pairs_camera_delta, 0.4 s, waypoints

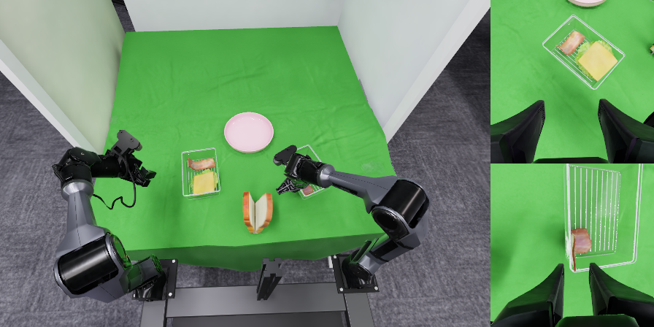R 185 63 910, 22 24 95, 86 -51 -7, 25. L -300 14 816, 36 5 93, 78 53 -33, 55. Camera 933, -1 -52 -86

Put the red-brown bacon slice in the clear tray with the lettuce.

R: position x=+6 y=+9 z=+37 rotation rx=+0.1 ry=+0.2 rz=-0.6 grip=+1 | L: position x=+0 y=+0 z=+0 rotation rx=-0.1 ry=+0.0 rz=+0.0 grip=-1
